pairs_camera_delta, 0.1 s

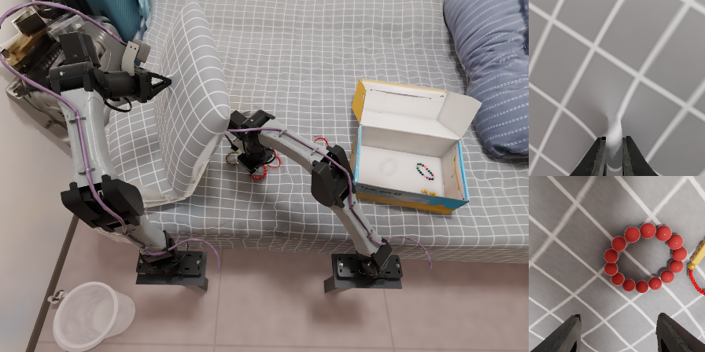R -33 -31 957, -4 43 90, 71 -62 33, 44. L -256 -244 712, 69 -29 67, 71 46 -53, 9. Camera 924, 2 -46 -89

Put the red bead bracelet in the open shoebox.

R: position x=-14 y=+17 z=+38 rotation rx=+0.4 ry=-2.0 rz=-2.8 grip=+1 | L: position x=+0 y=+0 z=+0 rotation rx=+0.0 ry=+0.0 rz=+0.0 grip=-9
